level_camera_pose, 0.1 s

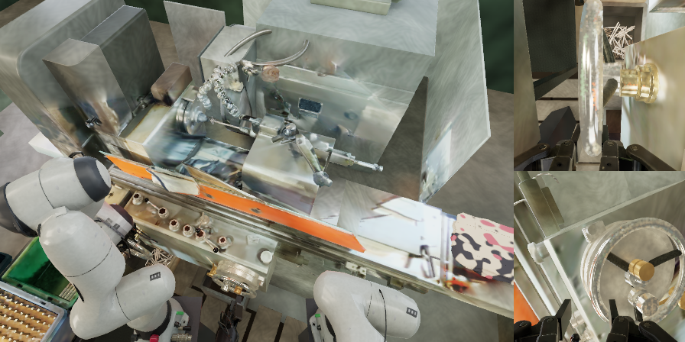R -100 1186 217, 15 29 94, -45 87 -19, 44. L -554 1192 448, 7 100 -1, 35 -1 94, 23. Camera 1169, -1 82 57, 100 2 0
R475797304515529594455587481044 L362798362507600499535499594023

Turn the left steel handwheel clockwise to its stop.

L367799360504600500536499593013
